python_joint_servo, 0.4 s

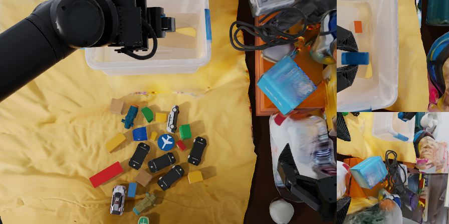R joints 58 -10 -3 -144 -7 26 2, 272 -228 220, 81 11 -58, 14 -99 1, 95. L joints -57 28 -78 -74 114 30 45, 525 50 133, 35 -20 -92, -5 -98 20, 22. Camera 171 34 986, 19 0 -98, -2 -100 0
right.servo_j([1.012, -0.166, -0.054, -2.514, -0.114, 0.459, 0.035])
right.gripper.move(0.095)
left.servo_j([-0.999, 0.486, -1.369, -1.292, 1.995, 0.530, 0.792])
left.gripper.move(0.022)

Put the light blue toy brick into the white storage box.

left.servo_j([-0.979, 0.304, -1.411, -0.908, 1.903, 0.586, 0.575])
left.gripper.move(0.008)
